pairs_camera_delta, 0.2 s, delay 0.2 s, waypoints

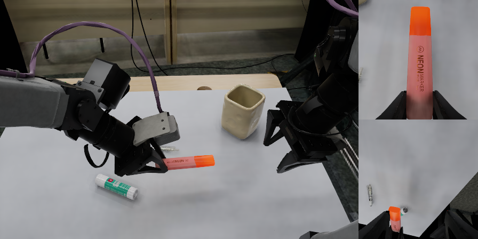R 176 63 542, -36 63 69, 24 78 -58, 53. L -37 85 587, 66 48 58, 15 67 -73, 23. Camera 578, 0 -71 -70

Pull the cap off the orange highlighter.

R: position x=-21 y=+29 z=+14 rotation rx=-7.8 ry=+5.1 rz=+19.4 grip=-8 | L: position x=+61 y=+11 z=+5 rotation rx=+1.6 ry=+10.9 rz=+7.5 grip=-22
